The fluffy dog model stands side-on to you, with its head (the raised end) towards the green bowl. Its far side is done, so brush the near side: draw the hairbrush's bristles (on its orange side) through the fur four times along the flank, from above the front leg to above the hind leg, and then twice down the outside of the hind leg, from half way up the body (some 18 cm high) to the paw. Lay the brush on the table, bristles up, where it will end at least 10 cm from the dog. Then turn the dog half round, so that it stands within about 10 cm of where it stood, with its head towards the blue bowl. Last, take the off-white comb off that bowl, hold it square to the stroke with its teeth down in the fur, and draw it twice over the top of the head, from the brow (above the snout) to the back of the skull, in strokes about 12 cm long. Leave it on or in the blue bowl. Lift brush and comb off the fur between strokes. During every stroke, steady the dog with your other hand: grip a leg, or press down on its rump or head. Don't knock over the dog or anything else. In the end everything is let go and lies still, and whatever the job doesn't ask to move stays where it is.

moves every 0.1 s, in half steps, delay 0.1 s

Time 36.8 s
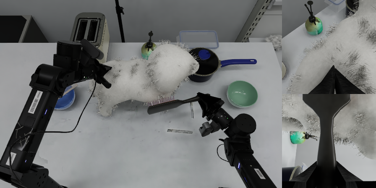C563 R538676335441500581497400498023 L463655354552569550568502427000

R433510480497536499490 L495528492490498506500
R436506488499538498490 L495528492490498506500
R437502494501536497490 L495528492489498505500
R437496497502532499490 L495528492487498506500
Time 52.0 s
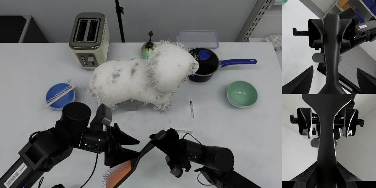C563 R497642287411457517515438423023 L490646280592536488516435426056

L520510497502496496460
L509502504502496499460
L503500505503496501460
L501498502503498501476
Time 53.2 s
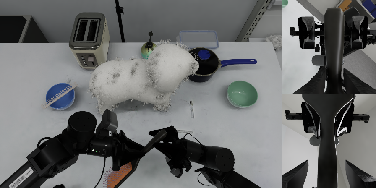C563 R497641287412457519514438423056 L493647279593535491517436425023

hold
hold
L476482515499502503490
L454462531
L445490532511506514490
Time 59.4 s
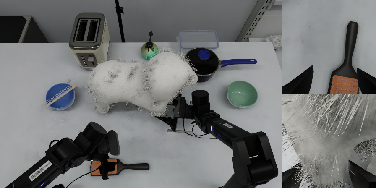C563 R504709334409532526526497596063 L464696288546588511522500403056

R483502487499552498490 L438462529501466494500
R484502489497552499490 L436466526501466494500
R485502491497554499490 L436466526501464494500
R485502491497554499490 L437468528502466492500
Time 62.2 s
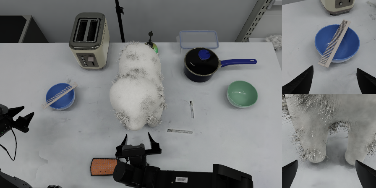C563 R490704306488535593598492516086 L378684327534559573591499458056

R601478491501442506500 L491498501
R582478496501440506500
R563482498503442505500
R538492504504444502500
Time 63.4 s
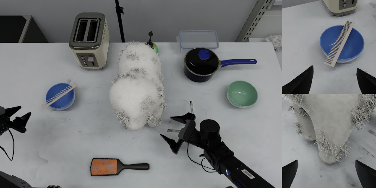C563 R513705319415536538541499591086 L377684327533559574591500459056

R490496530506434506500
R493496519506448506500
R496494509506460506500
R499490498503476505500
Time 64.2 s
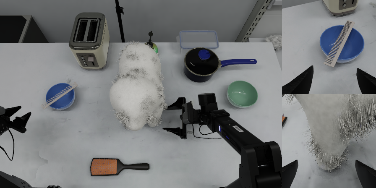C563 R512707325407536506506498600086 L377684327533559574591500459056

R499488498501498506500
R500490500
R500494500
hold
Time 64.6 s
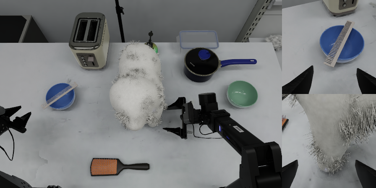C563 R512706325406533505505498600086 L377684327533559574591500459056

hold
hold
hold
R480506506
R460512511500496500500
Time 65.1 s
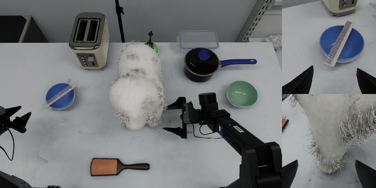C563 R511705325406533505505498600086 L377684327533559574591500459056

R444520509
R443522510
R453518511
R465516508
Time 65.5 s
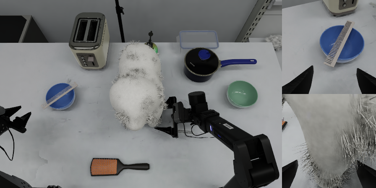C563 R502708326405532503502498600086 L377684327533559574591500459056

R482512504501504497460
R492508503501502497460
R497506499499500498460
R499506498499500498460
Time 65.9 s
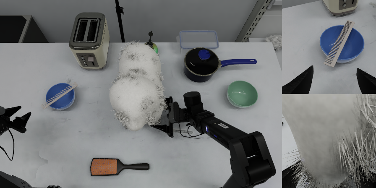C563 R499709327405532504503497600070 L377684327533559574591500459056

R499506498499500498460
R499506498499500498460
R499506498499500498460
R492506498499512498490
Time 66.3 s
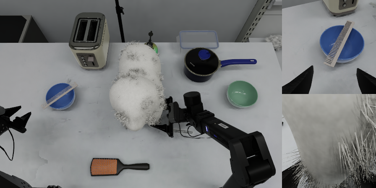C563 R499709327405532504503497600068 L377684327533559574591500459056

R483506496499522498490
R476504499499536498490
R474504504498544497490
R474504511498550497490
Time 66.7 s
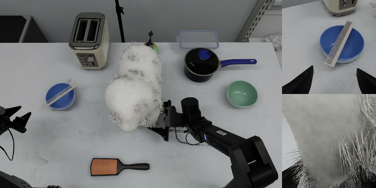C563 R494709324407532517517497599068 L377684327533559574591500459056

R478504518498554497490
R481506526499558498490
R484506531499560498490
R488504534499560498490
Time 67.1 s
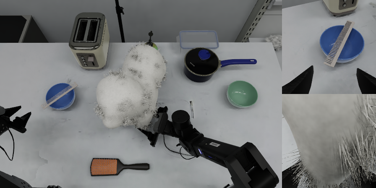C563 R487709323413532537538497592068 L377684327533559574591500459056

R491506534498560497490
R492506536498560497490
R492506540499560498490
R495506541499560498490
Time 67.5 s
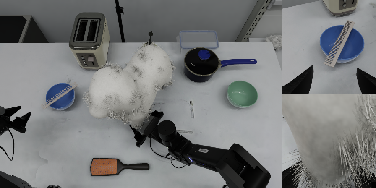C563 R480709326429533562565497576068 L377684327533559574591500459056

R498506542498560497490
R500508542498560497490
R503508543498560497490
R506508543499560498490 L502520515500516500500
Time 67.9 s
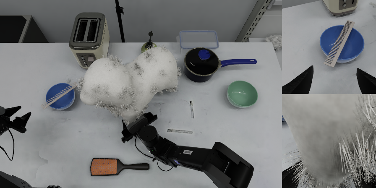C563 R474709330449533580584497555068 L377684327533559574591500459056

R508508542500560496490 L505540527500532500500
R510508543500560496490 L513562539499548498500
R510508543500558496490 L519568545500558500500
R513508544500556496490 L517558539502552499500
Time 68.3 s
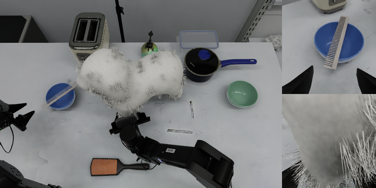C563 R469709337475533591596497527068 L377694334551559563577500437056

R515508543500556496490 L517546527502542499500
R519508538500550496490 L512522511501522497500
R522508531500544496490 L510508501499510498500
R524508520500530496490 L507500496
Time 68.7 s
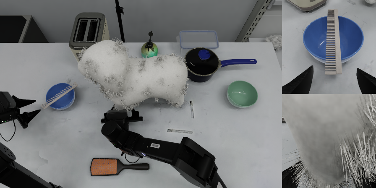C563 R466710343499534594600497502068 L379700338561558553565501424056

R526508512501518494490 L505500497
R526508507501512494490 L505502497
R526508507501512494490 L505502497
R526508507501510494490 L503502498
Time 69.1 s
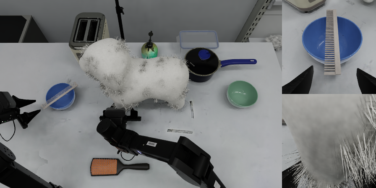C563 R466710343502535594600497499068 L379699338562558553565501424056

R526508507501510494490
R526506507502510496490
R523506507502510496490
R518506506502506496490
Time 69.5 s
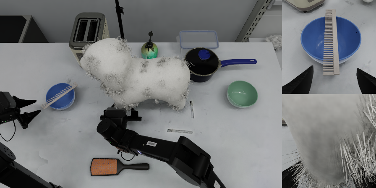C563 R468710344504534594600497496068 L379700337562558553565500424056

R512506504
R509506504
R508506502
R506506501
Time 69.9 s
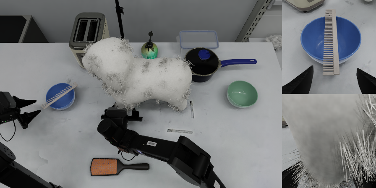C563 R469710344505533594600497495068 L379700337562558553565500424056

R506506501
R506506501
R504504500
R503504501
R502504499
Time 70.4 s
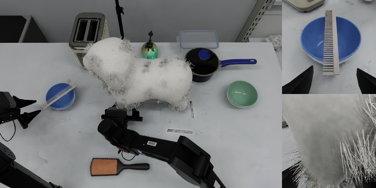C563 R469710344506533594600497495068 L379700337562558553565500424056

R502504499
R502504499
R502504499
R502504499
R502504499
R502504499
R502504499
R502504499
R502504499 L510514508
R502504499 L518530517
R502504499 L521538522
R502504499 L519536523
R502504499 L512528519
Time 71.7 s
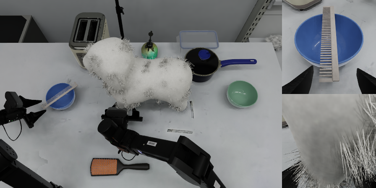C563 R469710344506533594600497495068 L383705340563558552564500423056

R502504499 L508520516
R502504499 L504510510500498500460
R502504499 L500504504500498500460
R502504499 L498500501500498500460
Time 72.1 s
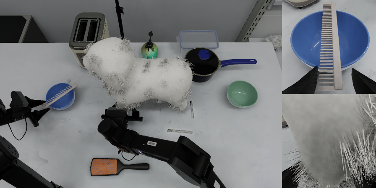C563 R469710344506533594600497495068 L385708342562558552564500423035

R502504499 L498500501500498500474
L498500501500498500474
R502504499 L498500501500498500474
R502504499 L497466502
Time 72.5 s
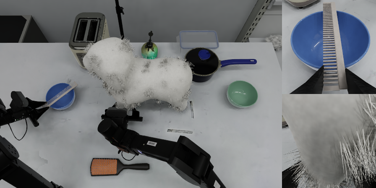C563 R469710344506533594600497495068 L385708342562558552564500424027

R502504499 L496432505
R502504499 L510394508494486494490
R502504499 L524380508484476486490
L537394514476464477490
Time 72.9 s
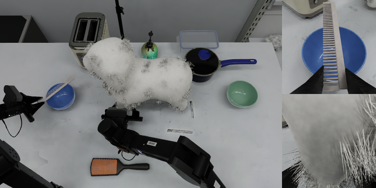C563 R469710344506533594600497495068 L386691344559558555570497428027

R502504499 L541416517475456471490
R502504499 L542432518474452467490
R502504499 L539430521479450463490
R502504499 L542426518483450458490
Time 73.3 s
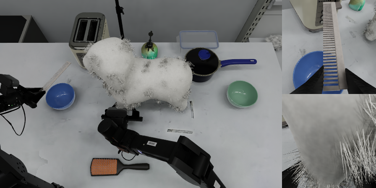C563 R469710344506533594600497495068 L395677347555556562583472451027

L543420516487452456490
R502504499 L545416512489456453490
R502504499 L546412506491458449490
R502504499 L548410501492462446490
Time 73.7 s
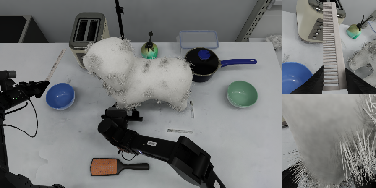C563 R469710344506533594600497495068 L404662348552547572580445478027

L547408496496464444490
L547408489496470441490
R502504499 L547408485497474438490
L547408478498480437490
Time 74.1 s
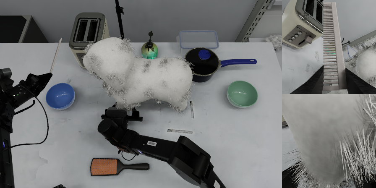C563 R469710344506533594600497495068 L414646346552531579557418494027

R502504499 L547408473498482437490
R502504499 L557406471500488436490
R502504499 L568404469500492436490
R502504499 L590414482501494445490
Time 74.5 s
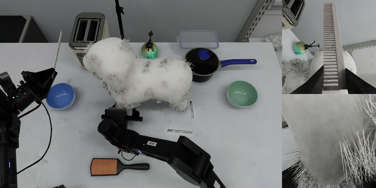C563 R469710344506533594600497495068 L424633341555515582526404500027

L603424492500496455490
L589448503502494473490
R502504499 L571462508503492486490
L533476508506492494490
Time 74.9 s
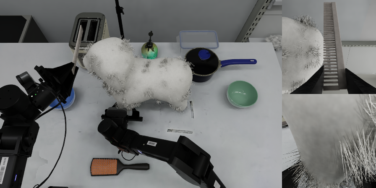C563 R469710344506533594600497495068 L445623339558504581502400503027

L505482504506494499490
L492484503507494500490
L496484500507496500490
L496484500507496500490
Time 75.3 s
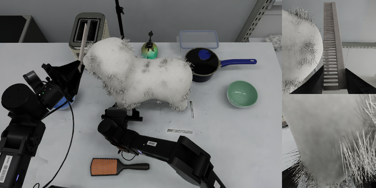C563 R469710344506533594600497495068 L446623339557503582501400503027

L496484500507498500490
R502504499 L497488499
L497490499
R502504499 L497496499
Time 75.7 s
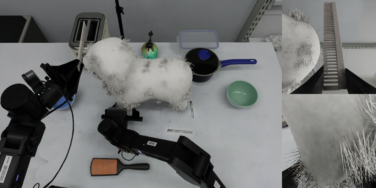C563 R469710344506533594600497495068 L446621339556501583501400501027

hold
R502504499
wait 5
R502504499
L508522502500498500490
L517544504503498501490
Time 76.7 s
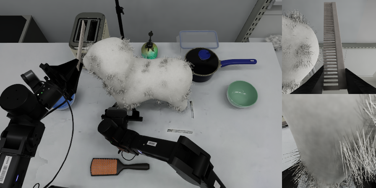C563 R469710344506533594600497495068 L446622339556501583501400500027

L519552504504498500490
L517544504506498499490
L527512502506498499490
L543492501
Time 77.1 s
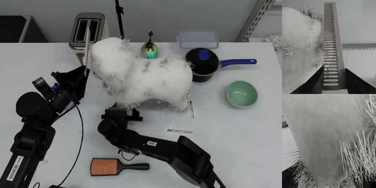C563 R469710344506533594600497495068 L449630340553498585501400497027

L557488500
R496504498 L561492500
R496504498 L560502502
R497504499 L560508502494500501490
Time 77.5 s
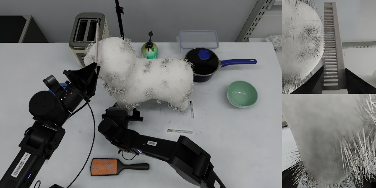C563 R470710344507532594600497494068 L460626340554496584501400495027

R497504499 L559518503494500501490
R497504499 L559522503
R496504498 L557528504
R496504498 L554532504
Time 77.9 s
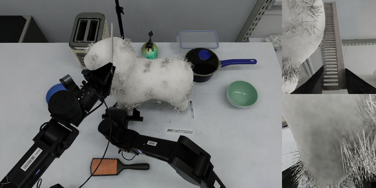C563 R470710344507532594600497494068 L471628340554496584501400495027

R497504499 L550538504
R497504499 L548546505495500503490
R497504499 L531508504495498503490
R497504499 L515466505495496503490
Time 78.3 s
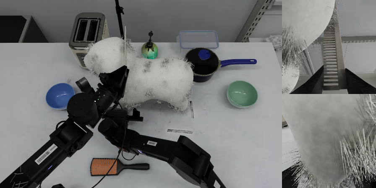C563 R470710344507532594600497494068 L480632340556498583501400496027

R497504499 L478432502
R496504498 L452426499
R496504498 L418458497495502503490
R497504499 L404486494495504503490
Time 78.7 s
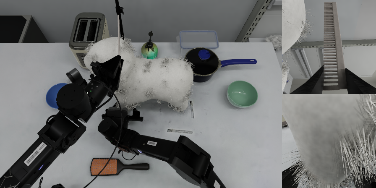C563 R470710344507532594600497494068 L471617341553496585501400495027

R497504499 L397510494494504501490
R497504499 L399516493494506501490
R497504499 L423542494496506500490
R496504498 L451566493496506498490
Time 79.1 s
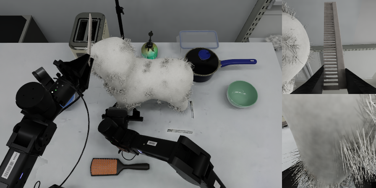C563 R470710344507532594600497494068 L450619340552498585503400496027

R496502498 L488572496496506498490
R497504499 L505558497
L529518498
R497504499 L542490500
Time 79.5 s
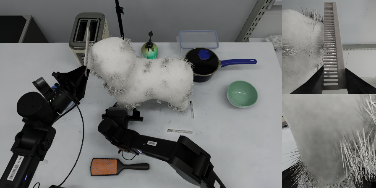C563 R470710344507532594600497494068 L449631340553499585502400497027

R497504499 L558482499
R497504499 L563492498
R496504498 L560504502
R496504498 L559510503
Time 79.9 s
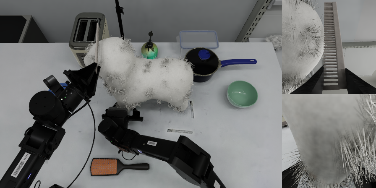C563 R470710344507532594600497494068 L460626340554496584501400495027

R497504499 L560518502
R497504499 L559522503
R497504499 L557528504
R497504499 L554532504
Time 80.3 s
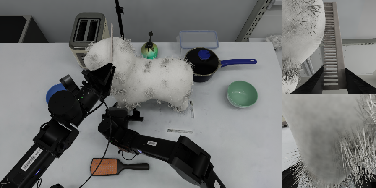C563 R470710344507532594600497494068 L471628340555496584501400495027

R496504498 L550538504
R496504498 L548546505495500503490
R497504499 L532510506495498503490
L515470505495496503490
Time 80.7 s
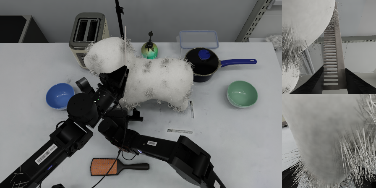C563 R470710344507532594600497494068 L479632340556497583501400495027

R497504499 L482434502
R497502499 L458426498
R496504498 L425456497
R496504498 L408482496495504503490
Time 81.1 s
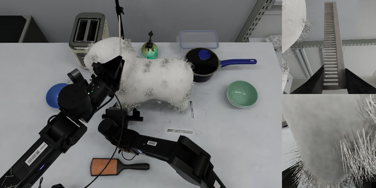C563 R470710344507532594600497494068 L472617341553496585501400495027

R497504499 L401506496494504501490
L401514493494506501490
R497504499 L412514491496506500490
R497502499 L424510491494506499490
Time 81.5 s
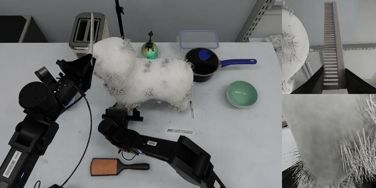C563 R470710344507532594600497494068 L451617341552498585502400496027

R497502499 L461508494496506498490
R496504498 L491508496496504498490
R496504498 L505506497
R497502499 L503502498
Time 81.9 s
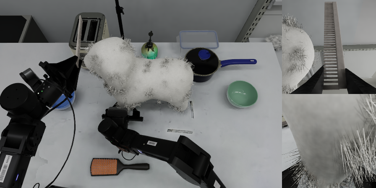C563 R470710344507532594600497494068 L445618340554498584502400497027

L503500498
R497504499 L503502498
R497504499 L503502498
R497504499
R496504498
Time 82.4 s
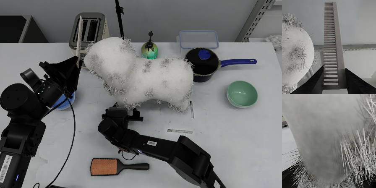C563 R470710344507532594600497494068 L446618340554498584501400497026

R496504498
R497504499
hold
R497502499
R497504499496498498519 L463510497499500503490
R497504499496498498519 L427518496500500504490
R496502498497498499516 L398540503501498521490
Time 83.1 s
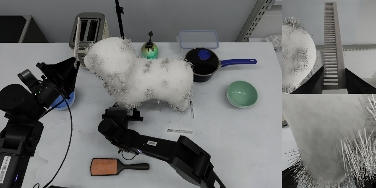C563 R471711344508534594600494494077 L441620340554499584501400498026

R486482500504498510500 L393556506503500538490
R483476499506498513500 L407572518502502556490
R483478499505498511500 L425582528502506563490
R483472477505494511500 L440584533503510569490
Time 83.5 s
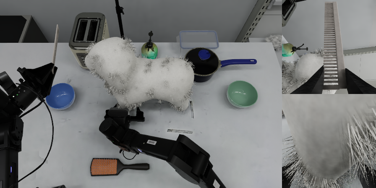C563 R472713344510535593599490494086 L422631342551512585524403499026

R485472457503490508500 L443584533504512571490
R491470440501484506500 L447582528506518570490
R497472436500482504500 L444584523505522568490
R500468436500478504500 L444584516505530565490
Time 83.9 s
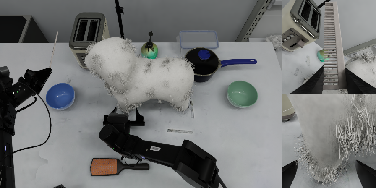C563 R472708335502534594600493501086 L411649349549535580564423494026

R501466438500474504500 L445586511507534564490
R504466443499474503500 L447586502509540560490
R502466447499474503500 L447584498510542557490
R498480466499482503500 L447578491511546552490
